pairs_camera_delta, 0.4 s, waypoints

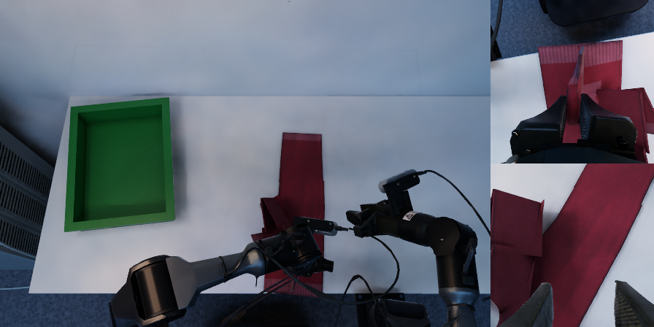R 247 106 853, -46 -6 89, 86 -29 42, 34. L 125 238 902, 12 42 90, -97 -12 19, 11. Camera 1063, 0 -36 -93

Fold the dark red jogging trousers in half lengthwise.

R: position x=+0 y=+0 z=+0 rotation rx=+0.1 ry=+0.0 rz=+0.1 grip=+1 | L: position x=+36 y=+25 z=+41 rotation rx=+2.9 ry=-5.4 rz=+0.7 grip=-11
